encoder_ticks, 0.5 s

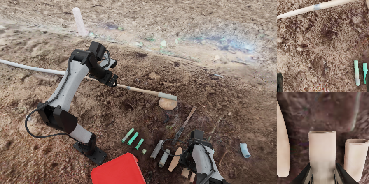R joints 14 79 41 -52 2 13, 197 -224 405, 1 -4 -100, 2 -100 4, 28. L joints 13 77 96 -82 5 11, 278 313 670, 45 1 -89, 2 -100 -1, 98. Camera -143 -142 1254, 56 35 -75, 53 -85 0
2203,2945,2517,1455,2076,2190,28,2193,2929,3143,1110,2104,2169,98

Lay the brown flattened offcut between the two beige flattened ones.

2203,2967,2489,1503,2044,2198,21,2193,2929,3143,1110,2104,2169,98
